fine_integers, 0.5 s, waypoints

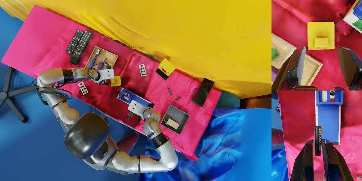R 227 -70 140, -2 36 -93, 99 14 3, 9. L 260 171 66, 33 -36 -87, -71 -70 2, 44. Camera 184 -74 1131, 11 8 -99, 62 -78 0
22745,-7034,13951,-18723,-21598,-3771,943,25962,17112,6586,26255,-10966,6799,4421

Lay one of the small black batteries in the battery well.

24800,701,9132,-18723,-22106,-4092,0,25966,17117,6580,26258,-10965,6805,4450
